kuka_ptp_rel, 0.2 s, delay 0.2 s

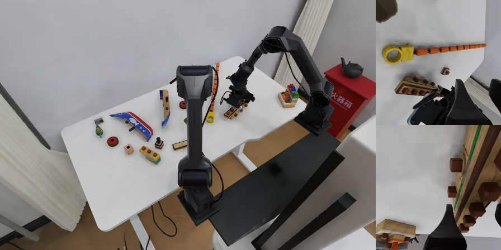R joints 26 135 -61 -53 38 -29, 328 -258 55, 12 -48 -87, 97 24 1, 57. L joints -34 122 -76 -60 12 -36, 393 -43 198, 38 -54 -75, 70 -36 62, 37. Camera -257 508 932, 53 -37 -77, -57 -82 0

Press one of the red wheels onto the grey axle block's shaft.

R: PTP_REL {A1 -0.03, A2 0.09, A3 0.05, A4 -0.18, A5 -0.09, A6 0.18}
R: GRIP(57.7)
L: GRIP(36.0)
